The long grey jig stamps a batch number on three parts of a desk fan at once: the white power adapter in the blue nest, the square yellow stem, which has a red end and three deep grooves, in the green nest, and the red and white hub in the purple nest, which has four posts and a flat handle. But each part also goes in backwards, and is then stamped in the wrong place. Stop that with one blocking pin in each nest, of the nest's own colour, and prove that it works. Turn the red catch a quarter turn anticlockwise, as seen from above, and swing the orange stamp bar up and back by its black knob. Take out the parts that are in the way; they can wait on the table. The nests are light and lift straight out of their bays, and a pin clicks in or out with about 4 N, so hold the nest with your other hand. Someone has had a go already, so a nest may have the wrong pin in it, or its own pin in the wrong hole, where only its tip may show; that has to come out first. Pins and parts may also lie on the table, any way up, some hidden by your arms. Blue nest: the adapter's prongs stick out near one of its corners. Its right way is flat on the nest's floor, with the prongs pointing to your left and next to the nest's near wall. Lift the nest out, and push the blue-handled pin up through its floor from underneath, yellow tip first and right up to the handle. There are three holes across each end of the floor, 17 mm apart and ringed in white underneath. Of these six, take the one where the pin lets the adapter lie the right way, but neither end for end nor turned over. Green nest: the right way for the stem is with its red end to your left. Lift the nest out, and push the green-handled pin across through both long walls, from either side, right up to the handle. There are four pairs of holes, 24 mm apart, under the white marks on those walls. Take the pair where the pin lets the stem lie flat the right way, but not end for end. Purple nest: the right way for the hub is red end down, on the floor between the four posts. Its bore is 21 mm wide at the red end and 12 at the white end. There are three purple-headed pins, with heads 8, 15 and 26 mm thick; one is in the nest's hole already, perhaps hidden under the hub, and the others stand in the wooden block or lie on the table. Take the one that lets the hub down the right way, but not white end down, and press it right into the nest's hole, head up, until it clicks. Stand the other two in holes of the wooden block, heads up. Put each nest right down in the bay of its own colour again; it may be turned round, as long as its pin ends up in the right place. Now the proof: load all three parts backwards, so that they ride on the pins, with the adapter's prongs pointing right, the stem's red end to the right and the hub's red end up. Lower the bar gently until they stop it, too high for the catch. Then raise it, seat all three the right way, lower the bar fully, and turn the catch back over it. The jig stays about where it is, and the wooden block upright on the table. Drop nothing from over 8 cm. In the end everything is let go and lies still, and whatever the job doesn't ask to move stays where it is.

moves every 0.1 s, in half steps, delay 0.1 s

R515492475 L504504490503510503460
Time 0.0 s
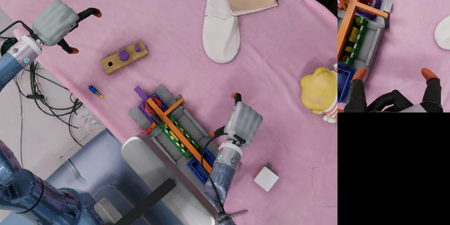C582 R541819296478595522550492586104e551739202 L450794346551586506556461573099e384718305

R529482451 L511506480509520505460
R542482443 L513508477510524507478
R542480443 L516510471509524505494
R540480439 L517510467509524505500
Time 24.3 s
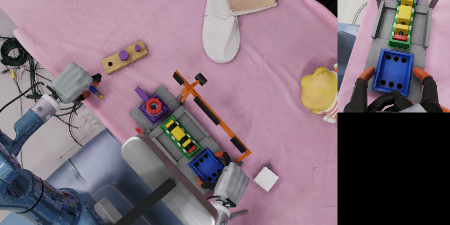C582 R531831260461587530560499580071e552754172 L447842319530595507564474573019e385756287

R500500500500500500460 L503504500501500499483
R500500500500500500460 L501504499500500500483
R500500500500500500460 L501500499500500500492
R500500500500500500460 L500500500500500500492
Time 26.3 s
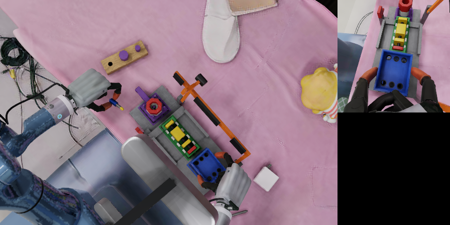C582 R530816260453580536563502578063e556747168 L466828305548584475562487577013e386747296

R501426499512494519490 L554476468480502487492
R500428500512494517490 L554478468480502487492
R499430499512494517490 L557476466480502487492
R493428502512494519490 L558476464478502485492
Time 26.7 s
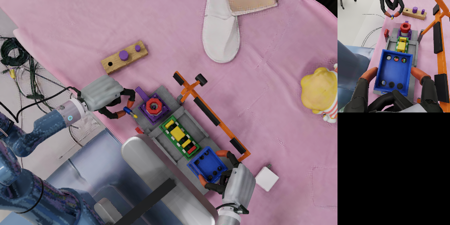C582 R529801260440569541559504580063e559737161 L477824298555575463563493578013e389748298

R494432500511496518490 L557476466478502485492
R483462506512496519490 L554478466480502487492
R473490511512494519490 L558476464478502488492
R469506512512494519490 L557478466478502488492
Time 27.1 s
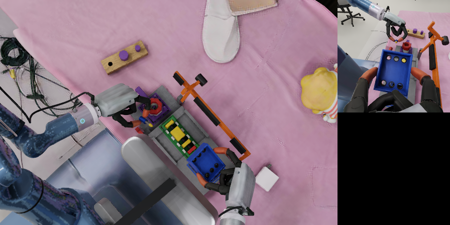C582 R526793262429556543556506583063e559733156 L489820291560563451564499577013e394750300

R483502509507498510490 L557476466478502485492
R496502502 L558476464478502485492
L553478467481502488492
L550478470481502488492
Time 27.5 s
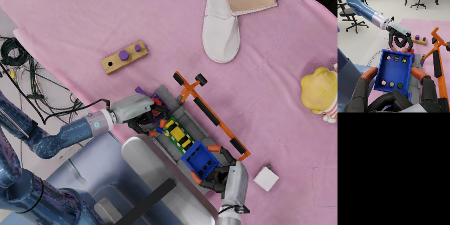C582 R524793262427552544555506584063e557738154 L500815283565548441565505576013e399753301

R499496501 L549478471481502488492
R499496501 L543480474484502488492
L529486483488500492492
L522486488490502493492
